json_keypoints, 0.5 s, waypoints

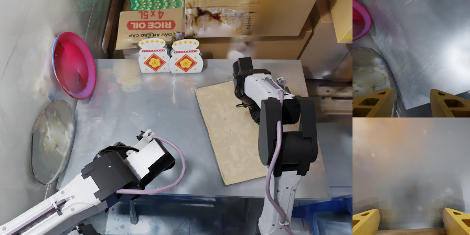R 431 -295 14, 11 -56 -82, -97 -23 3, 61. L 213 137 167, 57 29 -77, -49 -63 -60, 34. Camera -12 -27 825, 46 4 -89, 1 -100 -4
{"right": {"points": [417.9, -228.6, 113.2, 470.4, -286.1, 13.3, 391.6, -304.8, 15.5]}, "left": {"points": [144.4, 101.4, 258.9, 199.8, 119.6, 150.5, 226.2, 153.8, 183.4]}}

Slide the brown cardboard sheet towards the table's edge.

{"right": {"points": [386.1, -165.5, 114.3, 440.1, -212.6, 9.9, 362.3, -234.6, 10.9]}, "left": {"points": [92.1, 70.5, 225.0, 167.0, 81.0, 127.2, 196.1, 109.7, 170.8]}}
